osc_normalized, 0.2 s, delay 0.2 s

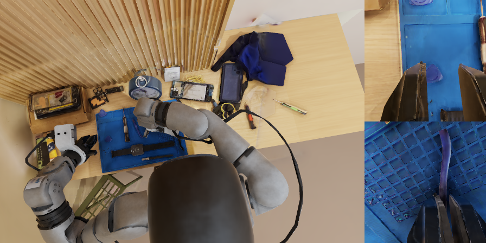R 213 96 16, 0 1 -100, -90 44 1, 5. L 196 300 105, 57 -16 -80, -5 -99 16, 20. Camera 105 17 704, 16 -3 -99, -16 -99 0

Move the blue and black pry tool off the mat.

[0.004, -0.004, 0.051, -0.004, -0.006, 0.004, 1.00, -0.046, 0.246, 0.164, -0.011, -0.038, -0.034, 0.50]
